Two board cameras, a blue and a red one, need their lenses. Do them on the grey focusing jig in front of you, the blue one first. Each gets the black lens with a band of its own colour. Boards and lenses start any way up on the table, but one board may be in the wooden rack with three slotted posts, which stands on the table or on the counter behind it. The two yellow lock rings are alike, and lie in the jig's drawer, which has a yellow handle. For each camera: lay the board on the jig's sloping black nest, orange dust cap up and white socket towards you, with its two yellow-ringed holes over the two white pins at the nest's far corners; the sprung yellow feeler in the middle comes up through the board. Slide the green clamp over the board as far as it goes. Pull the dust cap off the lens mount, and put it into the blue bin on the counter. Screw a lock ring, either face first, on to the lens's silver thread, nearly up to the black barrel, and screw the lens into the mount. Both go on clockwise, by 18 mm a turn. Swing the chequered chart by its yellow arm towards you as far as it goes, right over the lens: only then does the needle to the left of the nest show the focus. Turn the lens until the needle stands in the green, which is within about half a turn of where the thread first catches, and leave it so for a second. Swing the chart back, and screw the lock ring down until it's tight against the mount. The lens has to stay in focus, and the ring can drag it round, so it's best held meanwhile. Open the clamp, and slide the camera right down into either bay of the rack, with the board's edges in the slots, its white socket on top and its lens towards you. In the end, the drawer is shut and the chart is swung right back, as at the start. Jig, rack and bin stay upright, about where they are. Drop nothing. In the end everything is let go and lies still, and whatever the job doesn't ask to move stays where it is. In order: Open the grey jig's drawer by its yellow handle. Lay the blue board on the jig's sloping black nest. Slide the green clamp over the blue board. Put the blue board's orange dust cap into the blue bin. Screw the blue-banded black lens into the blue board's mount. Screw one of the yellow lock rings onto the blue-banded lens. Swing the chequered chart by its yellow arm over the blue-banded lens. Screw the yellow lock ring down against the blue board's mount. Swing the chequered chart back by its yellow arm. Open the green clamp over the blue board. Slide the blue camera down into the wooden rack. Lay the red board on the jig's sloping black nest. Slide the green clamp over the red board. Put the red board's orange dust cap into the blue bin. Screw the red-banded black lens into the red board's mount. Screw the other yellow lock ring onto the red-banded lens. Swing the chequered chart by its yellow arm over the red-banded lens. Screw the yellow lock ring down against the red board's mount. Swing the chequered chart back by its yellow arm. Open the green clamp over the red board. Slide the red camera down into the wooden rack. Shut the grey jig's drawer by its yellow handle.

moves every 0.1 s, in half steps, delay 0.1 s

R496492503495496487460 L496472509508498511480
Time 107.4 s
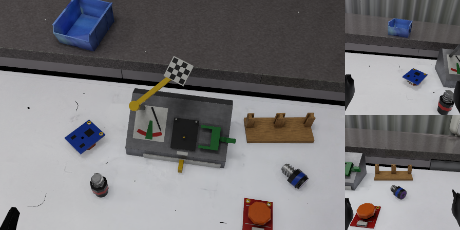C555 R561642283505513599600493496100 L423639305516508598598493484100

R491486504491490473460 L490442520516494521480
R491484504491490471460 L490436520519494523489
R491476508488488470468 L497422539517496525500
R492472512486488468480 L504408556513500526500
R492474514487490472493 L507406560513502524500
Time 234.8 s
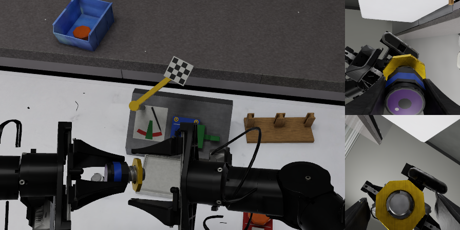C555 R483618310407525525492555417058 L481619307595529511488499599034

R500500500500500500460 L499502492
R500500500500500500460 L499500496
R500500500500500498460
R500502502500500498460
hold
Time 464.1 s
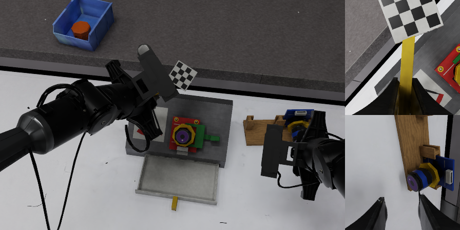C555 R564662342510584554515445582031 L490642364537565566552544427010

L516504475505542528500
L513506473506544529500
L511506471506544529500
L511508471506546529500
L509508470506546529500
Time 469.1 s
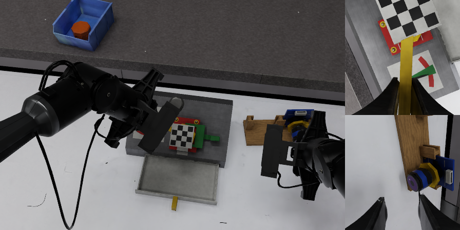C555 R564662342510584554515445582031 L491648355538584538447554434011

L509492502494474479500
L512486510492462471500
L515482515493452463500
L516478519492446457500
L517476523493442454500
L513476524493442452500
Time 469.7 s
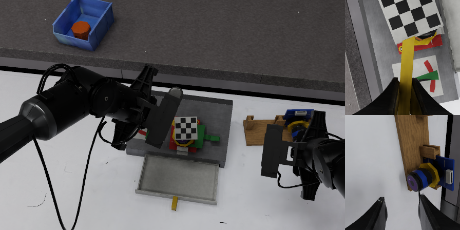C555 R564662342510584554515445582031 L492647356541580544467558425010

L511474526493442452500
L509474527495444454500
L507474527496446456500
L505474528498448458500
L501474528498450458500
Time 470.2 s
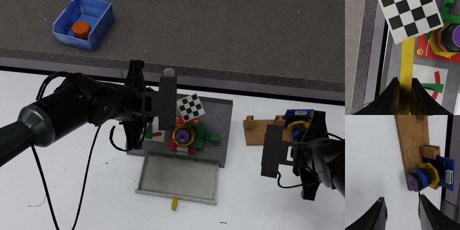C555 R564662342510584554515445582031 L492644360541573555503558419010

L499474527498452458500
L497472529500452457500
L495474527500452455500
L495474525498452456500
L494476523498458460500
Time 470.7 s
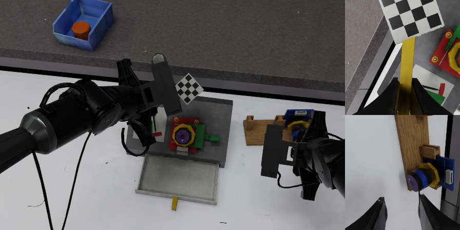C555 R564662342510584554515445582031 L491642363536567564536553424010

L494478522499464464500
L495482517497466464500
L497482515495466462500
L498484513496476468500
L500486510499484476500
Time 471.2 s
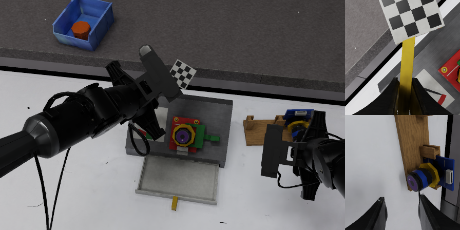C555 R564662342510584554515445582031 L490641365531564570560545433010

L501488508501490482500
L503488507501492482500
L503488507501494484500
L503488507501494484500
L503488507501494486500
L503488507503494485500
L503488507501494484500
L503488507501494484500
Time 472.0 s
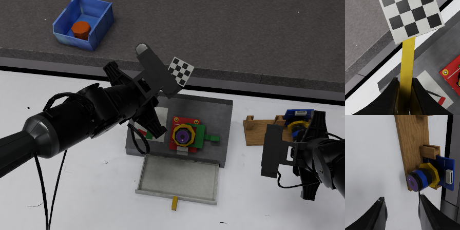C555 R564662342510584554515445582031 L489641365531564571563542435010

L503488506501496486500
L503488507503494485500
L503488507503494485500
L503488507501494486524
L503488506501496486524
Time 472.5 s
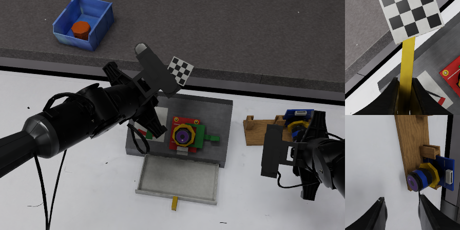C555 R564662342510584554515445582031 L489640365531563571564542435015

L502492510502496487514
L497504515502496491500
L495506515501496494500
L494506511
L494506509
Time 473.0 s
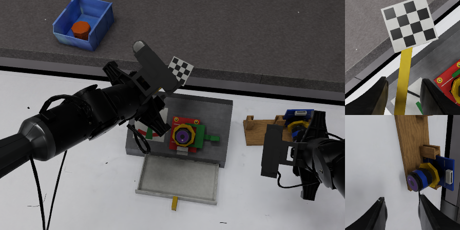C555 R564662342510584554515445582031 L491638364534560572567538436033

L488508492496498503500
L483506475493498505500
L480494457491494504528
L478476447488490502528
L492472436481480495516
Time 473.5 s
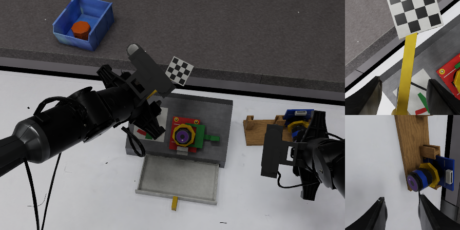C555 R564662342510584554515445582031 L487638362531563571568537437052

L505480430474474493500
L515488430471468489500
L518486434473466487500
L525490447477464486500
L528496456479462486500
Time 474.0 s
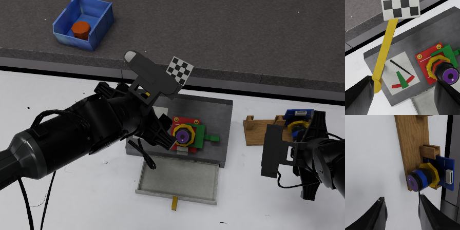C555 R564662342510584554515445582031 L490635350524571566581523447061

L536520477479462488500
L541548492480462494500
L526546499486474501500
L518548499489478504500
L512542500491482506500
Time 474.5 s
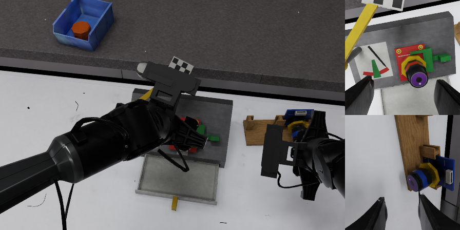C555 R564662342510584554515445582031 L498639347517577562593507465061

L514540499493482505500
L510538500493484507500
L502524498496490509500
L495518497498492509500
L493516497498494509500
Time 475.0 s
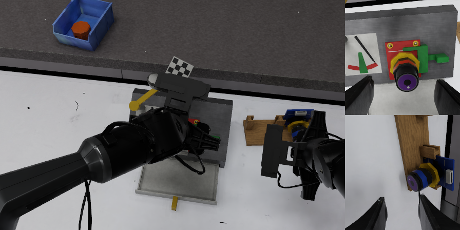C555 R564662342510584554515445582031 L503646347513579560596504473061

L495516497498494509500
L495518497498494511500
L495518497498494511500
L495516495498494511500
L491512496498496511500
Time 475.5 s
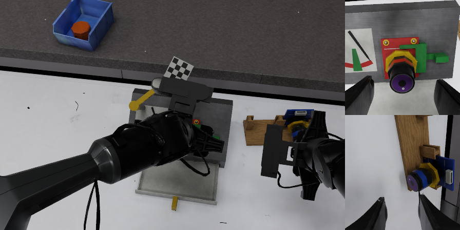C555 R564662342510584554515445582031 L504650347512580559597503476061

L489506496500496510500
L487502496500498510500
L485500497500498510500
L485498497500498510500
L485498497500498510500
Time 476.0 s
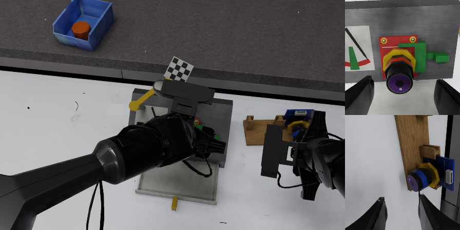C555 R564662342510584554515445582031 L505651347511581558597503477061

L485498497500498510500
L487500496500498510500
L491500498501500508500
L496500499
hold
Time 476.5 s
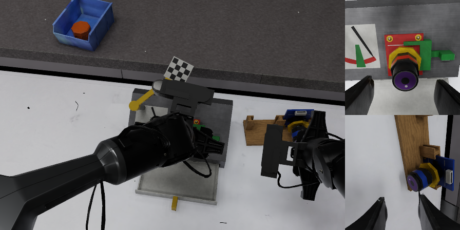C555 R564662342510584554515445582031 L503651347507581558597507478061

hold
hold
L498502502498488490500
L497504505496474480500
L499506506495464474500
L500508508494460471500
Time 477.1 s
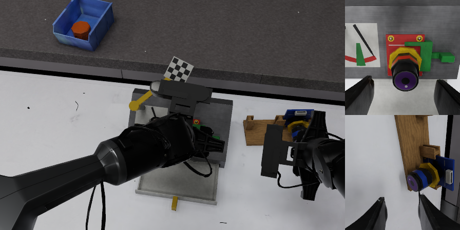C555 R564662342510584554515445582031 L503651347507581558598505482061

L498510509494460471500
L498508509494460471500
L500508508494462471500
L500510508494462471500
L500510508496462470500
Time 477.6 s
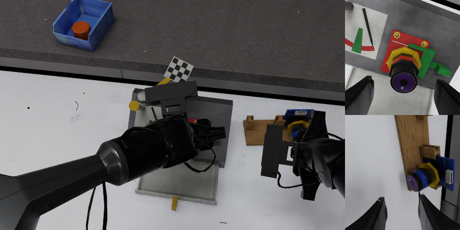C555 R564662342510584554515445582031 L503652347506582558599486509061

L500510510496462470500
L501512514497464472500
L501514518497468472500
L503524526498478480500
L502530534500488488500
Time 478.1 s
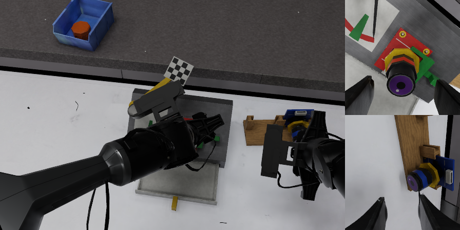C555 R564662342510584554515445582031 L504653348506582557589470533061

L501526526501496494500
L501522524
L502518522
L502520522502498498500
L500520520
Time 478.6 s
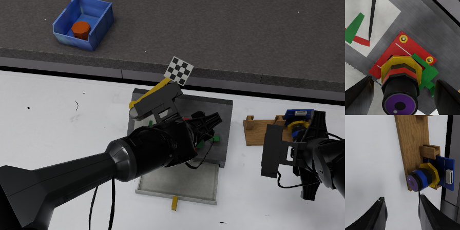C555 R564662342510584554515445582031 L504660352507581558587467537061

L499510516
L501506514
L501504514499498496500
L499508514
L499510514
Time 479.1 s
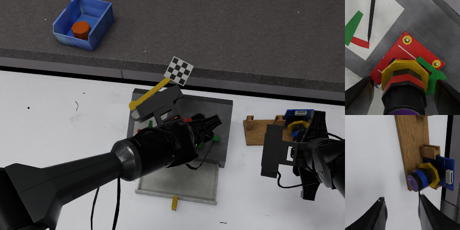C555 R564662342510584554515445582031 L504663354506582557587468537061

L498508511
L500502508
L499498506
L497496507
L497496507
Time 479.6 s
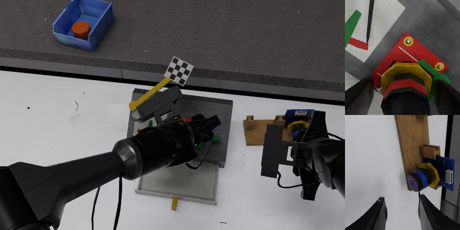C555 R564662342510584554515445582031 L504665355506582557587468537061

L497496507
L499498504
hold
hold
hold
hold
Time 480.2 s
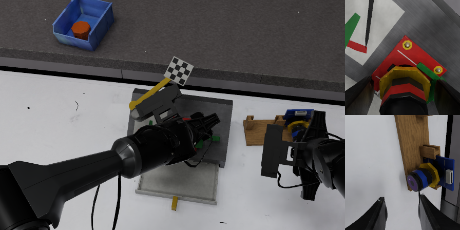C555 R564662342510584554515445582031 L504665356506582557586467538061

L498500498498498500477
L498498498498498500477
L498498500498498500487
L500498500500498502492
L498498500500498502493
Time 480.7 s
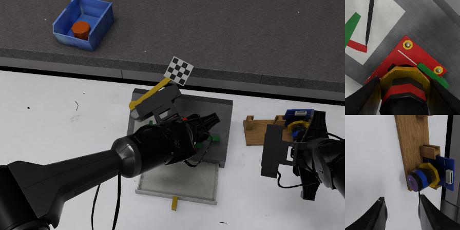C555 R564662342510584554515445582031 L504665355506582557586466538046

L500498500500500502493
hold
hold
L500500500503520516490
L500502500504540530490
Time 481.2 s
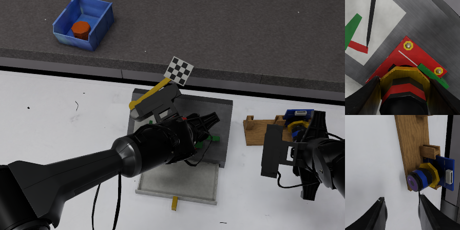C555 R564662342510584554515445582031 L504665356506582557586467538046

L500502502508558541490
L500502502509564547490
L500502502509566547490
L502502502509568549490
L502502500509568549490
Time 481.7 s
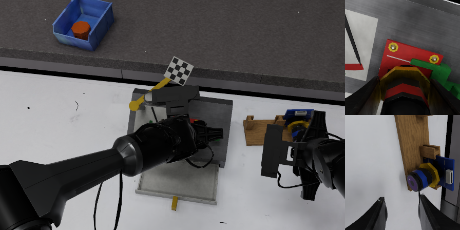C555 R564662342510584554515445582031 L504664356506581558600493500046

L502502500509568547490
L502502498509568549490
L500502498510574555490
L500502500511564547490
L500502500510554541490
